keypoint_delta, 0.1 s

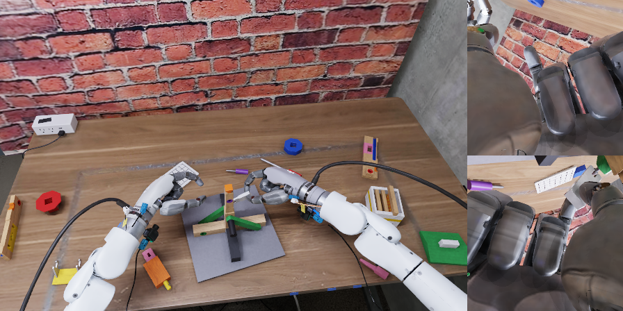R 36 750 495, -75 66 -9, 12 0 -99, 7, tips -51 -157 226, -50 -171 226, -26 -147 132, -5 -150 127, 11 -158 120. L -87 719 484, 81 55 21, -23 -3 97, 32, tips -74 147 217, -73 188 217, -34 149 119, -14 153 120, 4 157 115. Camera 873, 0 76 65, 100 0 0

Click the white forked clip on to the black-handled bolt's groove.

R500500500501500493499500507t500500500i500500500m500500500r500500500l500500500 L516507490505496499505496489t500500500i500499500m500500500l500500500
